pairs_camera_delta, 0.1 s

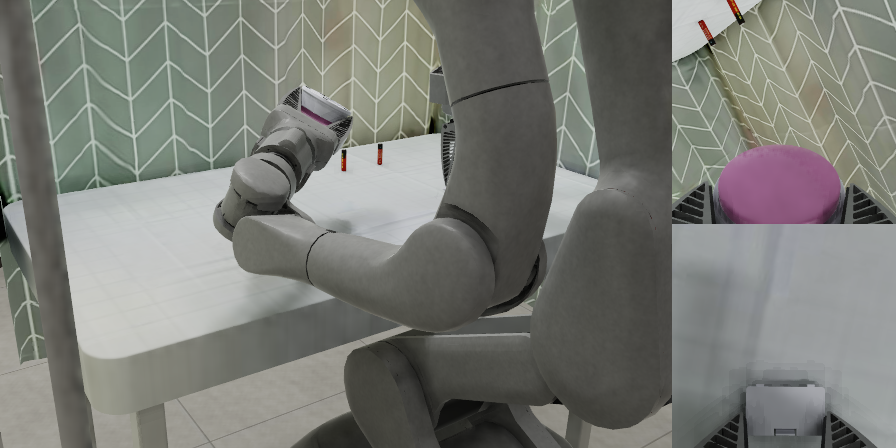R 224 -76 1282, -3 94 34, -70 -26 66, 46. L -22 -178 1129, 23 -47 85, -87 -49 -3, 80. Camera 427, 1 -93 -36

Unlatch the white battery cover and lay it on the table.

R: position x=-1 y=+6 z=+3 rotation rx=+0.1 ry=-0.2 rz=+0.2 grip=-45 | L: grip=-40
